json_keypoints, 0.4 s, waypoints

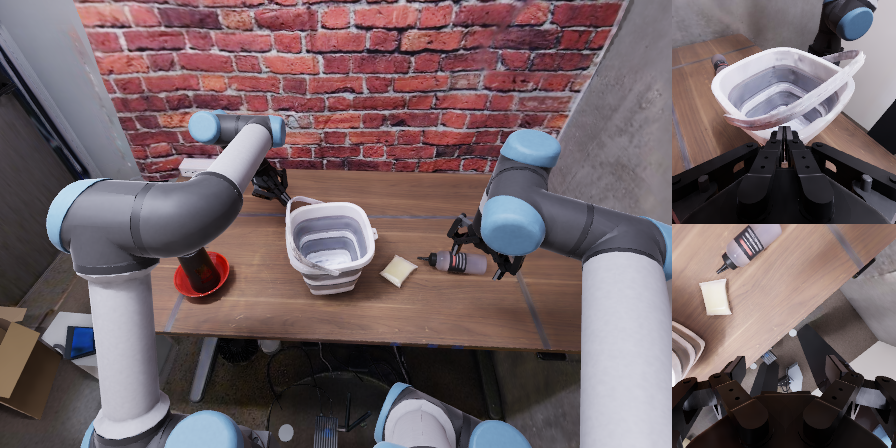R 332 -257 321, -1 -1 -100, -67 -74 1, 85. L 598 191 237, -47 -67 -57, -82 57 1, 1. Camera -98 22 906, 67 2 -74, 3 -100 0
{"right": {"points": [332.7, -255.1, 441.2, 367.1, -217.7, 320.5, 296.8, -295.5, 321.9]}, "left": {"points": [654.7, 271.1, 305.8, 589.0, 196.9, 237.3, 606.6, 184.5, 237.2]}}

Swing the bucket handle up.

{"left": {"points": [654.7, 271.0, 310.0, 589.9, 196.4, 241.2, 606.3, 184.9, 241.2]}}
